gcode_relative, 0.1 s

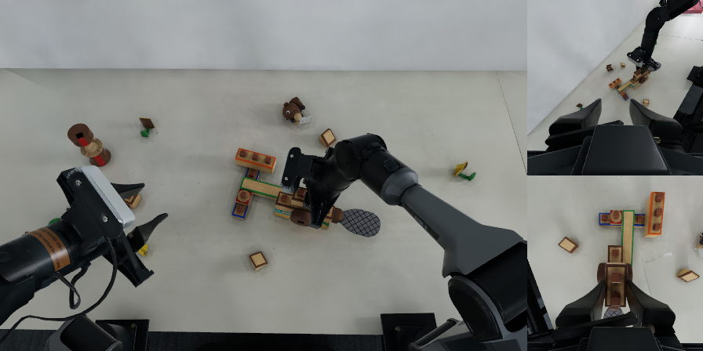R 283 -90 128, 6 23 -97, 96 -27 0, 31. L 175 165 368, 62 -45 -64, -73 -62 -27, 45. Camera 2 2 849, 42 1 -91, 1 -100 0

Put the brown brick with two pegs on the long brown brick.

T1 G91 G1 X-1.0 Y0.5 Z-1.7 A0.2 B0.0 C0.0 S0.0
T2 G91 G1 X0.0 Y0.0 Z0.0 A0.0 B0.0 C0.0 S45.5
